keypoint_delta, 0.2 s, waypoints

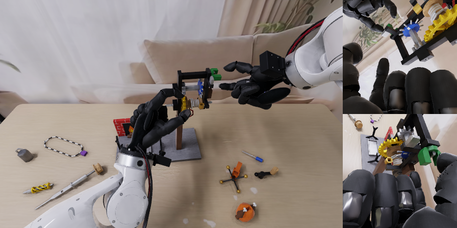R 139 273 395, -75 2 66, -1 -100 2, 35, tips -17 -128 202, 3 -173 206, -4 -123 119, -5 -129 104, 21 -117 97. L 26 282 306, 92 -36 18, -28 -24 93, 32, tips -19 136 204, 2 171 194, -4 127 108, 4 136 94, 15 128 80. Camera 622, -1 72 70, 100 1 0

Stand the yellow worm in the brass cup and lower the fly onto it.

R528523491504497508498489496r500500500l500500500 L442509485508540514509539505
